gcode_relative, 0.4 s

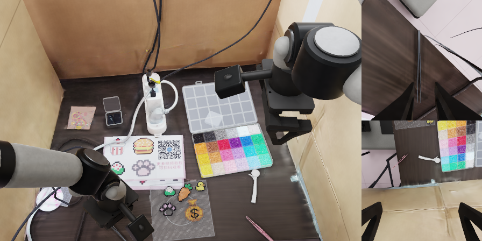R 389 -149 327, -4 0 -100, 100 -1 -4, 89. L 306 171 36, -18 16 -97, -71 67 24, 24. Camera 39 11 827, 57 0 -82, 0 -100 0

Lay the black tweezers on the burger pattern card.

T2 G91 G1 X-2.1 Y-4.2 Z-4.4 A0.5 B0.0 C-0.6 S22.9
